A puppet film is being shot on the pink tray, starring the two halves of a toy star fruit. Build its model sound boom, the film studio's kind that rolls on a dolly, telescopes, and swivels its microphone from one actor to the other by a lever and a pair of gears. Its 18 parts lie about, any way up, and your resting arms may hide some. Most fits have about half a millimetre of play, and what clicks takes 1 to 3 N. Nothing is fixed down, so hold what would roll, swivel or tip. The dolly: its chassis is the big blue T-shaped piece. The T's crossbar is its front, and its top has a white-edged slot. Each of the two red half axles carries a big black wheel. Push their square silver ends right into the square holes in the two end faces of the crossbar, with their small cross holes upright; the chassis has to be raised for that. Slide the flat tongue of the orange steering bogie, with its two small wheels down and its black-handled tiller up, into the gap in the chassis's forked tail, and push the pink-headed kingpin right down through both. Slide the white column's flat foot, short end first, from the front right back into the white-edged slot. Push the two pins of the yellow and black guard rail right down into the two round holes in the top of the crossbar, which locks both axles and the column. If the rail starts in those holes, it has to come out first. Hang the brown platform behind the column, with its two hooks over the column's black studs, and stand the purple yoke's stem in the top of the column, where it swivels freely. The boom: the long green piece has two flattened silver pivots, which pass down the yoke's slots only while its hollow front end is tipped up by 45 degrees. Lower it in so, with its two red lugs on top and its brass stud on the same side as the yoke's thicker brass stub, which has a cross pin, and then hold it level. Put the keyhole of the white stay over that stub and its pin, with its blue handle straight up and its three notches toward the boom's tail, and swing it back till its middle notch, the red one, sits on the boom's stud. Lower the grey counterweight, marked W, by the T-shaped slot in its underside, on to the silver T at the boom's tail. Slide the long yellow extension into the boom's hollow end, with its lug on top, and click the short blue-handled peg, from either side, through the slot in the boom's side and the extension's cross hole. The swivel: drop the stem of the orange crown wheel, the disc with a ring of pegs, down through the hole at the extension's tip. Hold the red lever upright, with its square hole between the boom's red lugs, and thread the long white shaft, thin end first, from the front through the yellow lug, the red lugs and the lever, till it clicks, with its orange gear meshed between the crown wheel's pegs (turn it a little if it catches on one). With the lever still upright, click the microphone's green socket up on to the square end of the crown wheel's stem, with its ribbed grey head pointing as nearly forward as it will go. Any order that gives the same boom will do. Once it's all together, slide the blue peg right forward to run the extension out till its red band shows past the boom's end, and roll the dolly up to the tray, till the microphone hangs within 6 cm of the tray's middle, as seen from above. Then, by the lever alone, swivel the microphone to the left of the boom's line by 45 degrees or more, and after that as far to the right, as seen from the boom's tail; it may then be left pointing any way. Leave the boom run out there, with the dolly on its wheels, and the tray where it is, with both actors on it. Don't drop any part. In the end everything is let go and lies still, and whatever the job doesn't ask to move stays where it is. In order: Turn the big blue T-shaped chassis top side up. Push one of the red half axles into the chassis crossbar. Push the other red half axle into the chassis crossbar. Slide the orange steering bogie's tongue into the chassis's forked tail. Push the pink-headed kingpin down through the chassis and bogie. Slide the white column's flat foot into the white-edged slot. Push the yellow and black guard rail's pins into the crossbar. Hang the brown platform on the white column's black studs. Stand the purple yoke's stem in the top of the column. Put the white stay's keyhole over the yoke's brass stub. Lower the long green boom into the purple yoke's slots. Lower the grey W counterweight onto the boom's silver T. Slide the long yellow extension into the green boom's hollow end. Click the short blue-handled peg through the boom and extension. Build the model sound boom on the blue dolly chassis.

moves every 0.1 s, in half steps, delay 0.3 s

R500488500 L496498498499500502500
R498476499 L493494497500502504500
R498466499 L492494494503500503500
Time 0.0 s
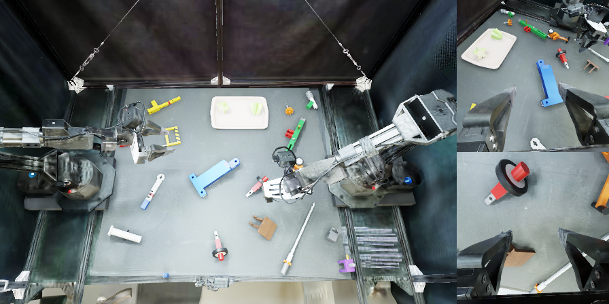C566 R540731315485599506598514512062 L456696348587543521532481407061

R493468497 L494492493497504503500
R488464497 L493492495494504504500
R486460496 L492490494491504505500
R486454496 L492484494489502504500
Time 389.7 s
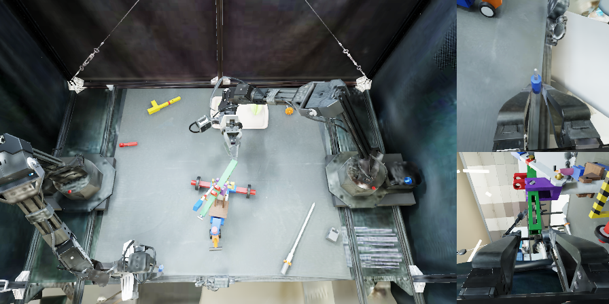C566 R504696333503506400504600506036 L450734259571571501516486402012

R532486501510504498500 L506494496492494509490
R533486499510504498500 L505494493492494509490
R535486500511504496500 L507494494492494508490
R535486500511504496500 L504496495492494508490
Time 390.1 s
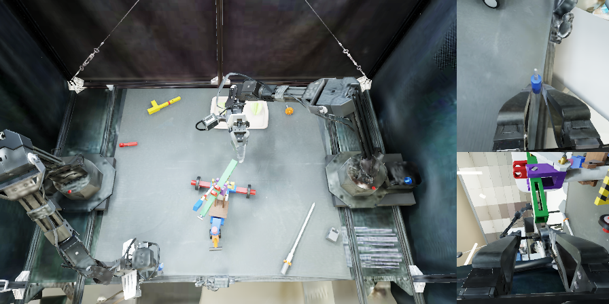C566 R509694332502512401505599512036 L449734259566576501522483404012

R536486498509504495500 L506496496492494508490
R536488498509504495500 L507494494492494509490
R534488497509504495500 L508494497490494509490
R534488497509504495519 L507494494490494509490
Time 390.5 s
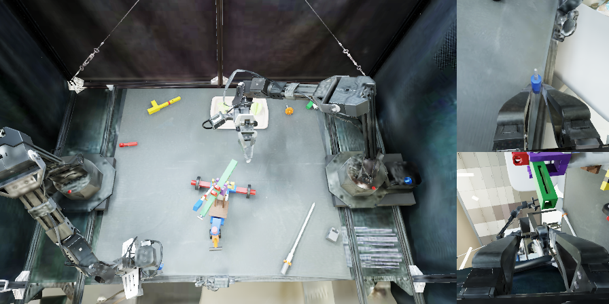C566 R515691331502519402507598519036 L448735260561579501526481405012

R534490497509504495519 L506494496492494508490
R534490497509504495512 L504494495492494508490
R534492497509504495500 L506494496492492509490
R534494497509504493500 L507494494490492509490
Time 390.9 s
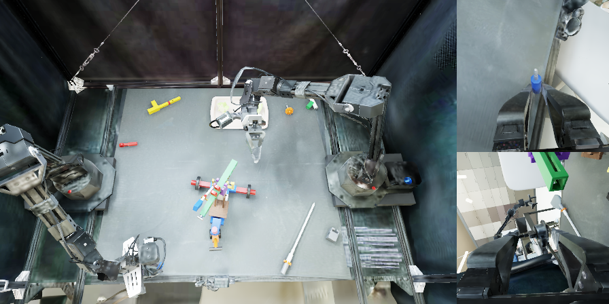C566 R520689330501525403509597525048 L448735260557582501530480407012

R537494496509504493500 L509494495490492509490
R535492495509504495500 L507494494490494509490
R529496499507506494500 L508494492491494507490
R529498497507506494500 L507494494493494506490
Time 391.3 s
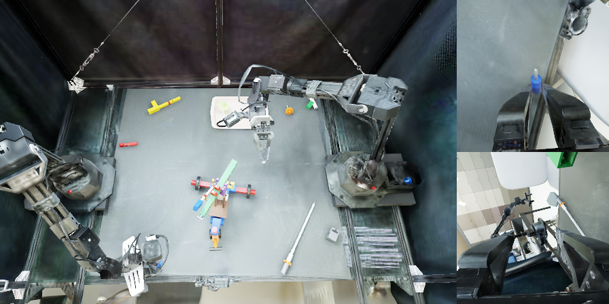C566 R526687328501531405511595531055 L448735260552586500535479409012

R531502494509504495500 L509494495492494508490
R534502491509504495500 L509492495490494509490
R534504491509504493500 L509492495490492509490
R534504491508504492500 L508492492490492509490
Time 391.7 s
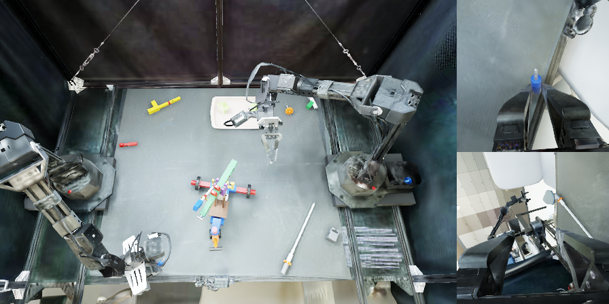C566 R530686327501535406513593535055 L447735260548588499539478411012

R533504490508504492500 L508494492490492509490
R530504491507504494500 L509494495490492509490
R531508489507504494500 L508492492490492509490
R530512487507504494500 L509490493488492508490
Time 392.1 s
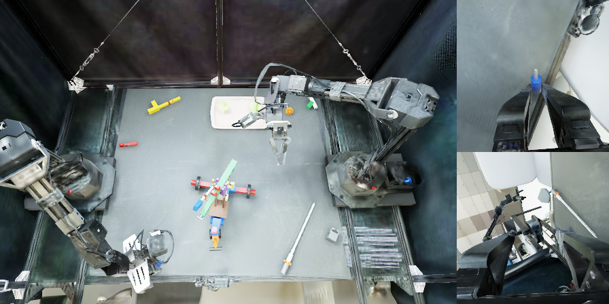C566 R535685325501541409515590541055 L447735261542591498544477413012

R530516487508504492500 L507492494490494509490
R531516485508504492500 L509494493490492509490
R531516483508502492500 L509494495489492510490
R532518481508502492500 L509494495489492510490
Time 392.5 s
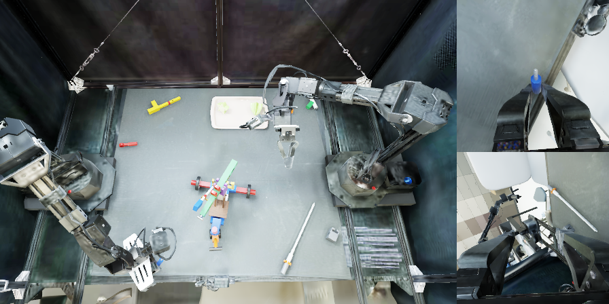C566 R541685323500547412518587546055 L446735261536593496549477416012

R523516488505502493500 L509492493491492507490
R520518489518504488500 L509494495487488514490
R523520488529506482500 L506494496481482524490
R523522486538506482500 L504496500476476531490
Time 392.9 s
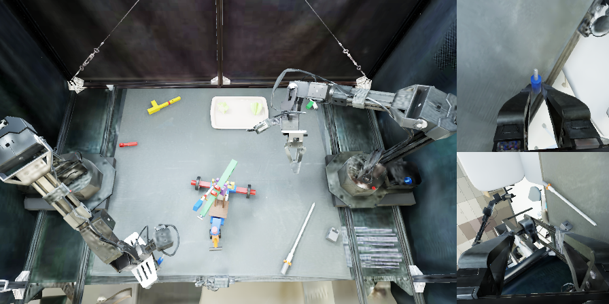C566 R546687321500552415520584551055 L446735262530595493554477419012

R520522489540506483500 L504498502475474533490
R520526489536504483500 L504500500478478530490
R521528487531504485500 L505500498482480527490
R522532485528504486500 L505502498483482525490
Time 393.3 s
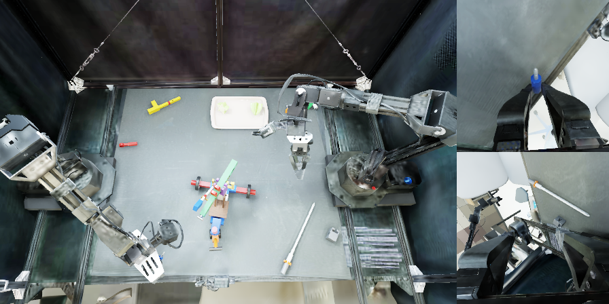C566 R549688318502567426529571565055 L445734262516598486565479427012

R515526491517504490500 L506504496489486515490
R515526491510502491500 L509504495492490509490
R517530490508502492500 L509502493492492508490
R520532485510502491500 L511502496492492508490
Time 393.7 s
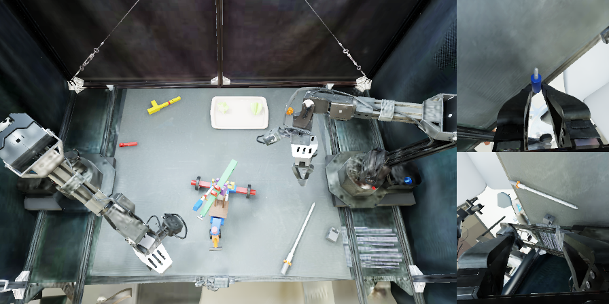C566 R553691316505579440535555576055 L444734263502597477575483436012

R521534483510502491500 L509504499494492508490
R522534484510502491500 L512504498494492508490
R522536485508504491500 L510504498493492510490
R522534485508502491500 L512504498492492509490
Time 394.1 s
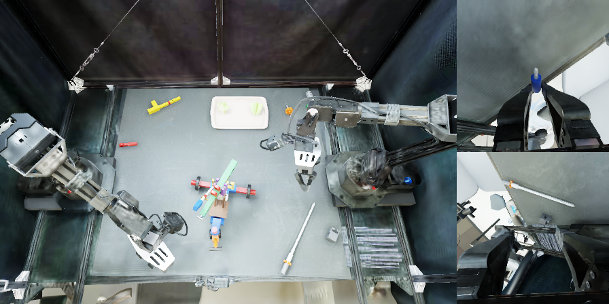C566 R555694314506583445537550579055 L443734263498597474579485440012

R520534485510502491500 L512504498492492508490
R520534485510502491500 L512504498494492508490
R520536485510502491500 L509504499494492508490
R522536485510502491500 L509504499494492508490
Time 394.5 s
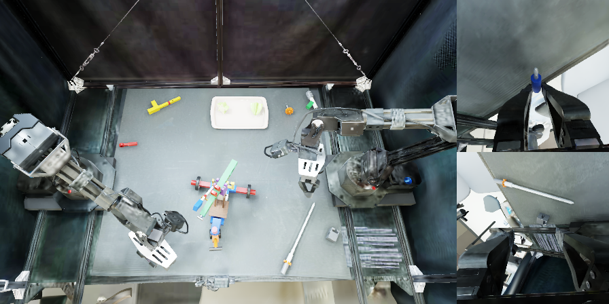C566 R558698311508585449539545581055 L443734263494596471581488442012

R522538485510502491500 L510502498492492508490
R522536485510502491500 L510504498492492508490
R522536485511504490500 L510504498494492508490
R522536485511502490500 L511506500494492508490
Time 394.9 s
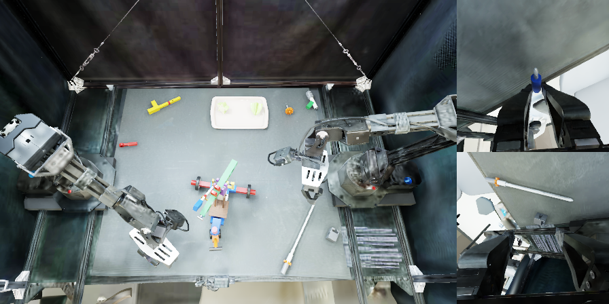C566 R562702308509588454540539583055 L442734263490594468584490446012

R522536485510502491500 L509504499493492510490
R523536486512502492500 L510504498493492510490
R522536485512502492500 L512504498494492508490
R522538485513502490500 L509506499494492508490
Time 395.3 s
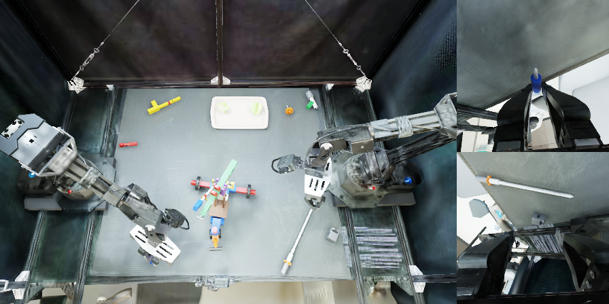C566 R565706304511591459542533585055 L442734263486592464586493449012

R523538486513502490500 L511504500492490508490
R524538489513502490500 L509504499492492508490
R523538488513502490500 L509504499494492508490
R523540488513502490500 L507508499496492509490
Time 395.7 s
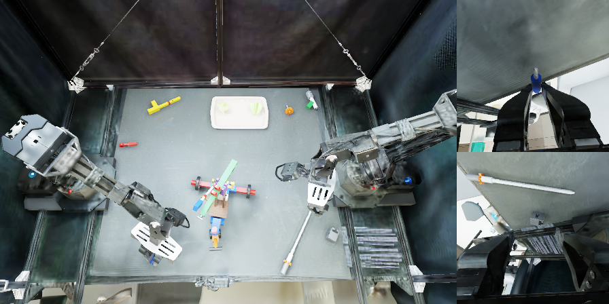C566 R568709301512592464543528586055 L442735263482591462587496451012

R523540488513502490500 L509506499495492507490
R524540489515502491500 L511508500496494505490
R524538491515502491500 L510512502497494503490
R524540491516502489500 L508516501
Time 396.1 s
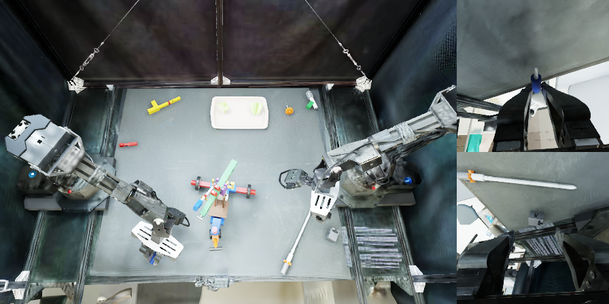C566 R571714298514594469545521587055 L441735264479588458589499454012

R524540489514502488500 L506518502
R524538491513500490500 L505520504
R523538492515500491500 L502520505
R522536494514502493500 L502518505
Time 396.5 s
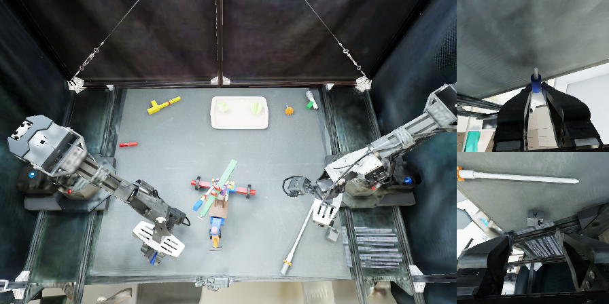C566 R574717295516595474547515587055 L442735263479587456590500455012

R519534495512502492500 L502518505
R519532497512502492500 L502518505
R514528502511502494500 L503514503
R514526502509500493500 L503516503
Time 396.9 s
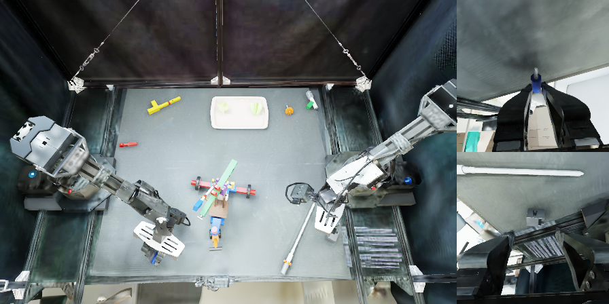C566 R577721292519596480548509587055 L442737264479587456590499456012

R513526501507500494500 L503516503
R514528502507500494500 L503516503
R514528504509502495500 L503516503
R514526504507502494500 L503516503
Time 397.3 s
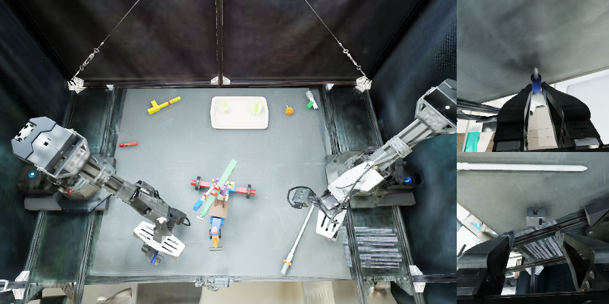C566 R579723290520596482548506588055 L442738264479587456590499456012

R514526504507500494500 L500516504
R513526506507500494500 L502514505
R513526506507502494500 L503514503
R513524506509502495500 L503514503
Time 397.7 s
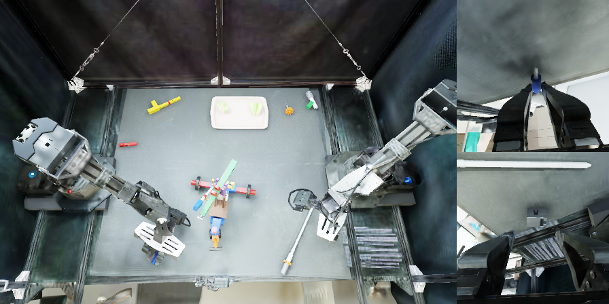C566 R580725289520596483548505588055 L442739264479587456590499456012

R513524506509502495500 L503514503
R514524504507500494500 L503514503
R513526506507500494500 L503514503
R513524506507502494500 L503514503
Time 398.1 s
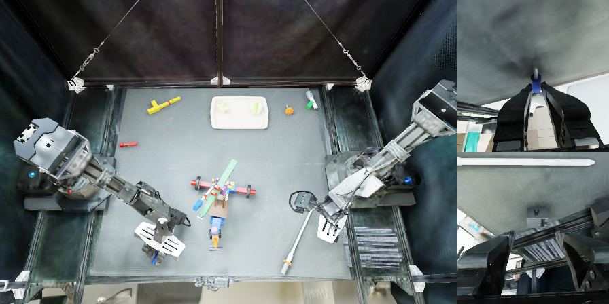C566 R581727288521597484548504587055 L442740264479587456590499456012

R513524506507502494500 L503514503
R512524507509502495500 L505514504
R511522509508500497500 L503514503
R510518511506500496500 L501512503
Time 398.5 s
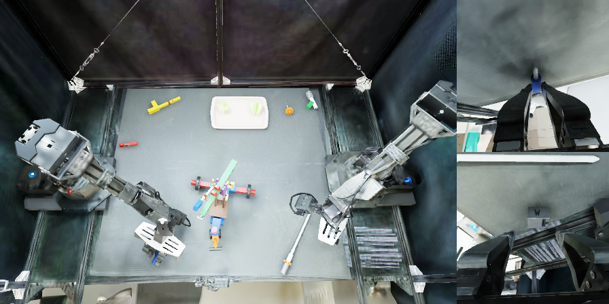C566 R581728287521597485548503588055 L442740264479587456590499456012

R509518510506500496500 L503510503
R506516511506502496500 L503510503
R506516511506500496500 L503510503
R507512509504500495500 L503506503
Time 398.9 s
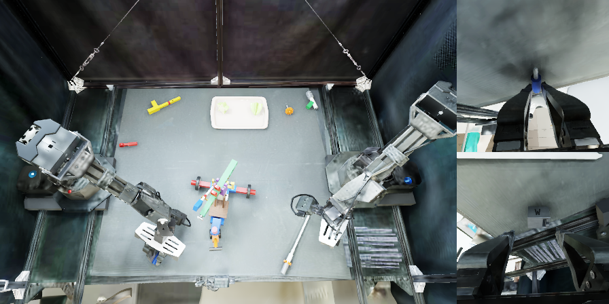C566 R582729287521597485548503588055 L442741264479587456590499456012

R502506505 L501504503
R500504504
hold
hold
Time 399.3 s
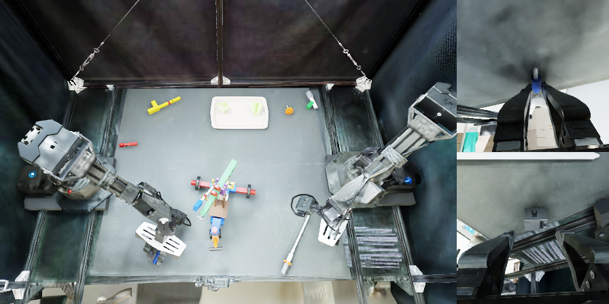C566 R583731288523596487548500588055 L442742264479587456590500457012

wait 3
R503510499
R505518498502502501500
R505522498
R508522497
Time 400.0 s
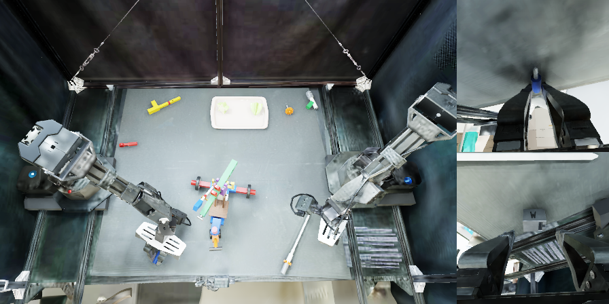C566 R583731288523596488548499587055 L442742264479587456590500457012

R508522497
R508518497
R509516495
R506514496
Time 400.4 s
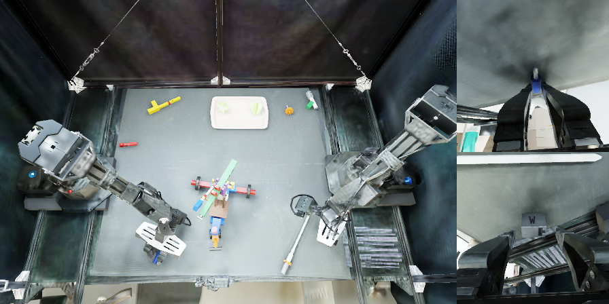C566 R584735288523597488550499587055 L442742264479587456590500457012

R508514497502498501500
R505512498
R506510496
R505510498
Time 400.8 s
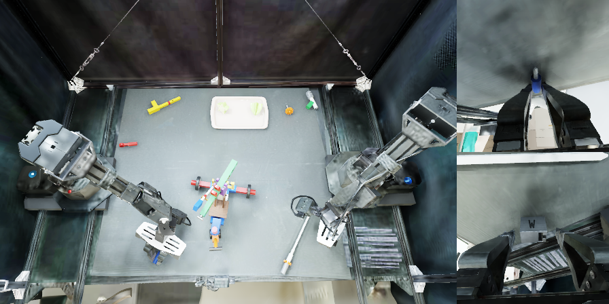C566 R584738288523597488550499587055 L442742264479587456590500457012

R505510498
R505512498
R505512498
R506510496
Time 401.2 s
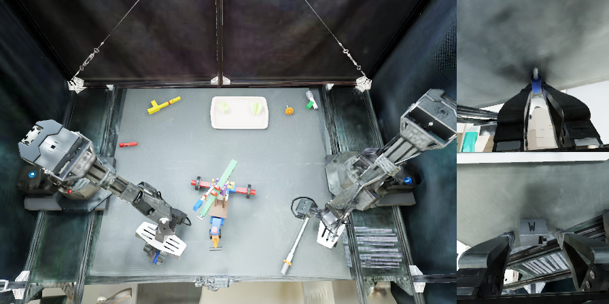C566 R585739288523597489549498587055 L442742264479587456590500457012

R506510496
R506510496
R506510496
R506510496
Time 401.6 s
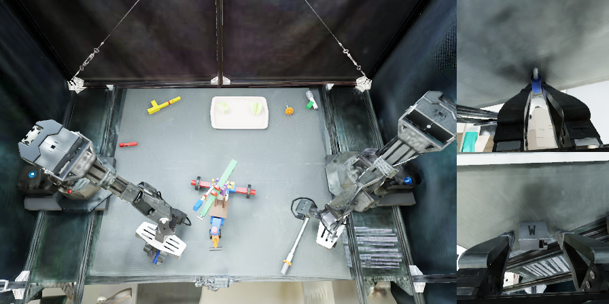C566 R585741288523597489550498587055 L442742264479587456590500457012

R505508498
R503504497
R504504500
R504502500
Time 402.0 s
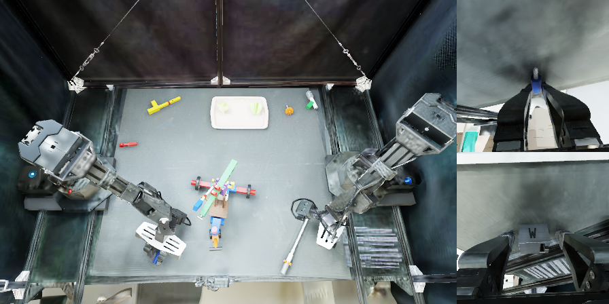C566 R586743287523597489550498587055 L442742264479587456590500457012

R504502500
R504502500
R503502499
R503502499
hold
R504502500
R504502500
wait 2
R506500496
R505500493
R507500494
R506500496
R505500498
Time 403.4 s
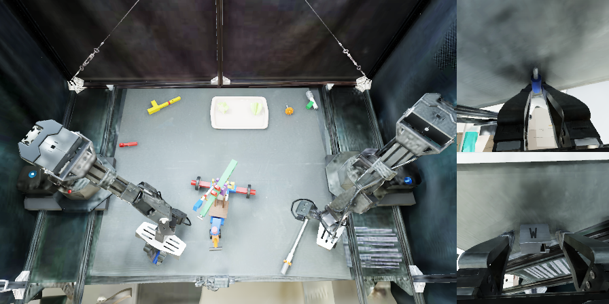C566 R586743287522597489550499587055 L442742264479587456590500457012

R505500498
R505500498
R507502499
R505500498
R503500497
R504500500
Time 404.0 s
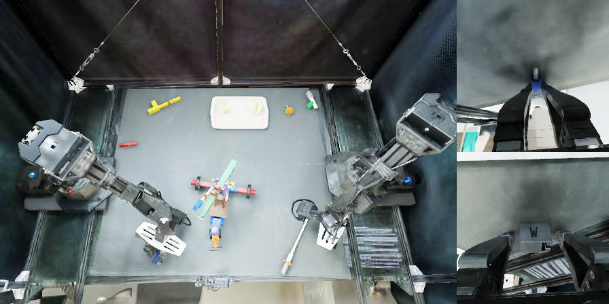C566 R586743287522597489550499587055 L442742264479587456590500457012

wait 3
R504502500
R504502500498498499460
R504500500498498499460
R504500502500498500460
R503500503500498500463
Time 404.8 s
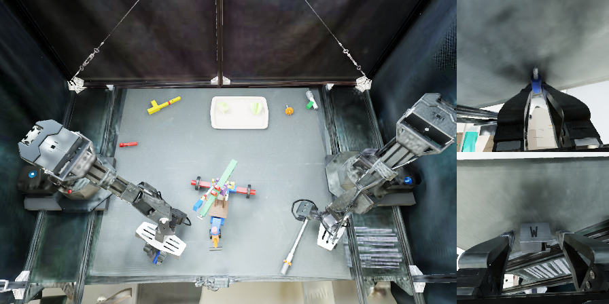C566 R586743287522597489550499587055 L442742264479587456590500457012

R502500501500498500463
R502500501500500500463
R502488501
R502476501
